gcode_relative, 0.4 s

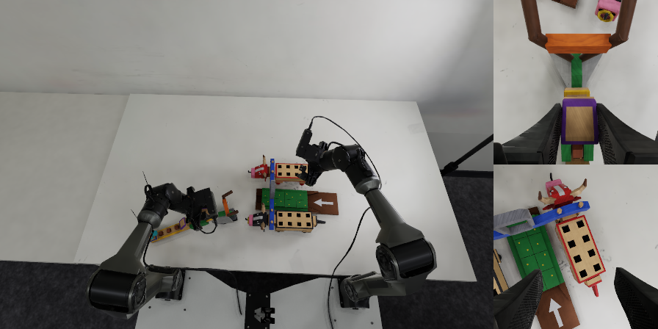R 352 -134 210, 34 31 -89, 91 -34 23, 70. L 210 192 118, 11 -39 -92, -95 -31 2, 31. Camera -81 34 996, 48 3 -88, 4 -100 -1

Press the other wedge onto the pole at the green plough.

T1 G91 G1 X0.0 Y0.0 Z0.0 A0.0 B0.0 C0.0 S70.9
T2 G91 G1 X0.9 Y-0.3 Z-2.6 A0.0 B-0.1 C0.0 S0.0
